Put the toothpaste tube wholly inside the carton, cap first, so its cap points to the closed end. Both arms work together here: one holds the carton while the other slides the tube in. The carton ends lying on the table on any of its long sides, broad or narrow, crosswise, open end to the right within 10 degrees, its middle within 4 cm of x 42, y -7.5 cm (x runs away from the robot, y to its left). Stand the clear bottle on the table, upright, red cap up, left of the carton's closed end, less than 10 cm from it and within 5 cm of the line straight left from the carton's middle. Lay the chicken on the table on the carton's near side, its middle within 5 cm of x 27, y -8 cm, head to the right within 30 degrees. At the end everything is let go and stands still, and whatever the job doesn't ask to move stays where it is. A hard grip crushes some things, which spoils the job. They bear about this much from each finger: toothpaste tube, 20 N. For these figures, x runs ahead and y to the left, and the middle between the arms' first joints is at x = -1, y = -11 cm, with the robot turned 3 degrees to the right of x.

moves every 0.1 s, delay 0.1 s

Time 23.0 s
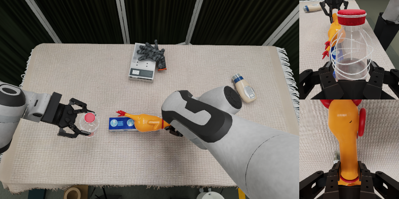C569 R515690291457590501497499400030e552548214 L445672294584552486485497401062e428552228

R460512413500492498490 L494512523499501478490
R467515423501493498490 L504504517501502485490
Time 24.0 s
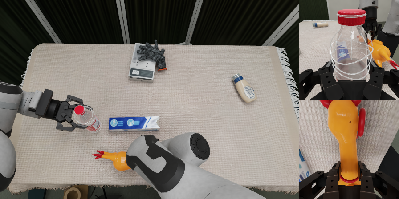C569 R498699263459591497507500400030e545548209 L443676299593535485484499401062e427563246

R504498495 L501496500
R504498495 L500497500
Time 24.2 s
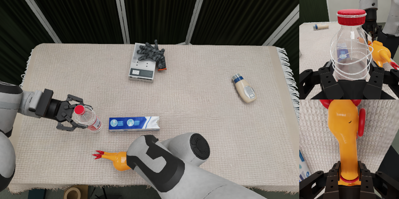C569 R498699263459591497507500400030e545548209 L444675300593534485484500401062e427563246

R504498495
R503497496
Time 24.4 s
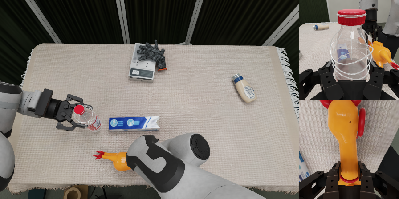C569 R499699262459591497507500400030e545548209 L444675300593534485484500401062e427563245

R502497498
R501496499 L501501498
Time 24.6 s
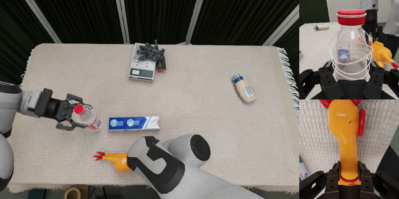C569 R499699261460591497507500400030e545548208 L444675300593534485484501401062e427562245

R500497500 L501501498
L501501498
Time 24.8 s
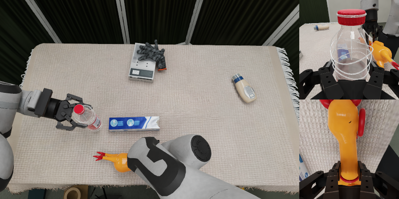C569 R500699261460591497507500400030e545547207 L444675300593534485484501401062e427562245

L501501498
L501501498
